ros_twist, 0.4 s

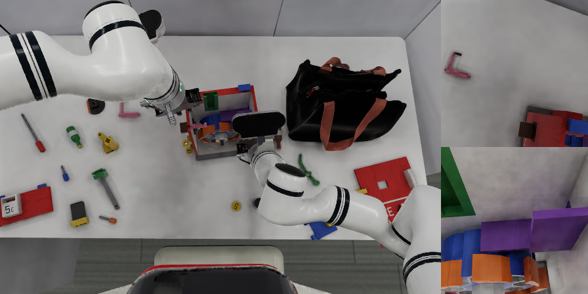R 370 -88 82, 49 6 -87, 12 -99 0, 16. L 386 64 262, 19 -7 -98, 28 -95 12, 15. Camera 147 -11 866, 25 0 -97, -1 -100 0

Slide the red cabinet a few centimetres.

right_twist: {linear: {x: 0.000, y: 0.002, z: 0.001}, angular: {x: 0.00, y: 0.00, z: 0.00}}
right_gripper: {position: 0.015}
left_twist: {linear: {x: 0.002, y: -0.009, z: -0.052}, angular: {x: 0.23, y: 0.02, z: -0.31}}
left_gripper: {position: 0.015}
